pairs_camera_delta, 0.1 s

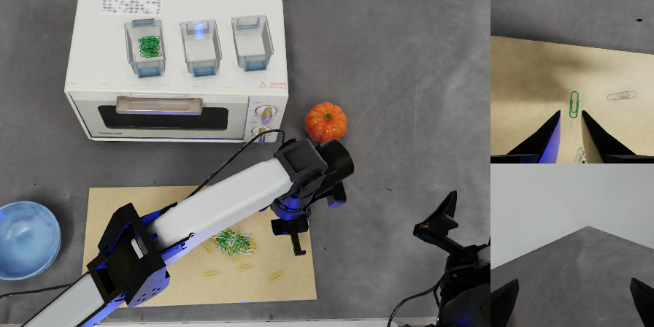R 348 73 720, 37 -80 47, 85 49 17, 88. L 66 102 863, -4 41 91, 16 90 -40, 16. Camera 857, 7 -41 -91

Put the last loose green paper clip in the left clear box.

R: position x=+0 y=+0 z=+0 rotation rx=+0.0 ry=+0.0 rz=-0.1 grip=+1 | L: position x=-1 y=+2 z=+0 rotation rx=-0.4 ry=-0.3 rz=+0.6 grip=+1
